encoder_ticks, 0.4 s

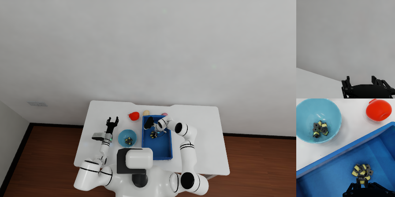R joints 87 99 -13 49 -46 32 -29, 395 -59 85, 10 15 -98, 92 -38 4, 14. L joints -14 -120 118 19 -33 60 -27, 473 277 153, 100 -7 -6, -4 -93 36, 62. Camera -112 -36 1417, 53 4 -84, 8 -100 1
3033,3180,1898,2606,1522,2409,1719,14,1889,686,3389,2259,1676,2735,1740,62

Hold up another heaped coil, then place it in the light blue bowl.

3223,3053,1871,2764,1599,2468,1961,0,1889,686,3389,2259,1676,2735,1740,62
